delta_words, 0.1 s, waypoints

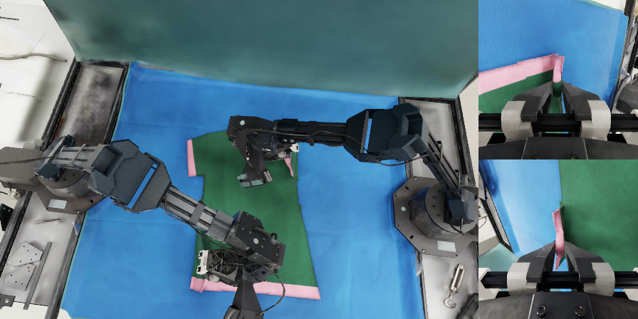R 142 795 360, 65 76 1, -75 65 9, 10. L -56 795 60, -66 75 -9, -75 -64 13, 10. Camera 852, 2 92 40, 100 -2 0

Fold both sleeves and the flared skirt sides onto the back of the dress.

R left 8 down 13 away 2 tipnear 1 ccw 1 tipright 5 close 10 L right 10 down 12 near 1 tipaway 1 ccw 2 tipleft 5 close 10
